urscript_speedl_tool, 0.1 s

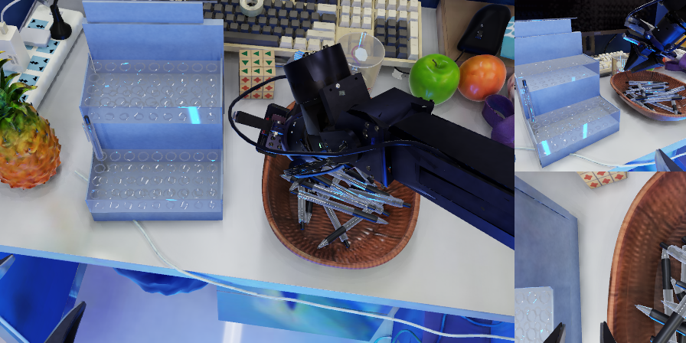R 50 597 442, -31 78 54, 92 40 -5, 21. L -195 539 211, 52 2 85, 85 1 -52, 88. Camera 724, 3 83 55, 100 -4 0

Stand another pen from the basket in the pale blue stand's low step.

speedl(in_tool([0.014, 0.046, 0.004, -0.17, -0.34, 0.29]), a=5) # right
rq_move(193) # right
speedl(in_tool([0.000, 0.000, 0.000, 0.00, 0.00, 0.00]), a=5) # left
rq_move(0) # left
